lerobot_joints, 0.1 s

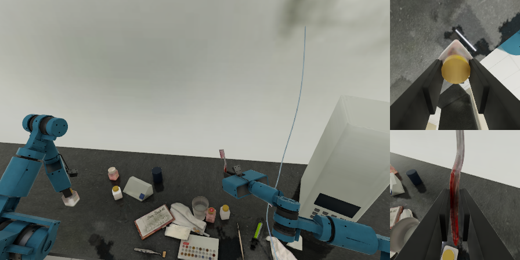R joints 136 -68 14 101 -3 -56 -111, 591 -165 213, 80 36 -47, 38 -92 -6, 10. L joints -131 -84 104 -87 -16 129 37, 535 467 208, -4 2 -100, -80 -61 2, 27. Torso joints 287. Base. Camera 51 1 802, 83 -4 -55, -4 -100 1
{"right_j1.pos": 136.4, "right_j2.pos": -67.9, "right_j3.pos": 13.7, "right_j4.pos": 100.8, "right_j5.pos": -3.3, "right_j6.pos": -55.5, "right_j7.pos": -111.2, "right_grip.pos": 14, "left_j1.pos": -131.4, "left_j2.pos": -84.0, "left_j3.pos": 103.6, "left_j4.pos": -87.3, "left_j5.pos": -15.8, "left_j6.pos": 128.8, "left_j7.pos": 36.8, "left_grip.pos": 38, "t1.pos": 287.4, "forward.pos": 0.0, "left.pos": 0.0, "turn_left.pos": 0.0}

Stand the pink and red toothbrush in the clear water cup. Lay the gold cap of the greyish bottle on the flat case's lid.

{"right_j1.pos": 133.8, "right_j2.pos": -70.2, "right_j3.pos": 12.4, "right_j4.pos": 98.2, "right_j5.pos": -12.6, "right_j6.pos": -49.0, "right_j7.pos": -108.8, "right_grip.pos": 5, "left_j1.pos": -131.3, "left_j2.pos": -83.8, "left_j3.pos": 103.4, "left_j4.pos": -87.2, "left_j5.pos": -15.8, "left_j6.pos": 128.7, "left_j7.pos": 36.7, "left_grip.pos": 29, "t1.pos": 287.4, "forward.pos": -0.1, "left.pos": 0.1, "turn_left.pos": 0.0}
